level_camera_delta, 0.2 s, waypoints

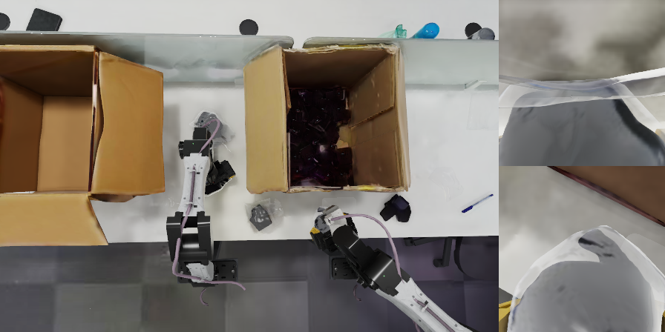R 292 879 -121, -25 89 38, 88 4 48, 75. L -67 953 12, 21 91 -36, 86 0 51, 89. Camera 984, 5 100 8, 100 -5 0

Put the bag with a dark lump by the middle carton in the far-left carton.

R452536501504498496459 L500500500500500500460
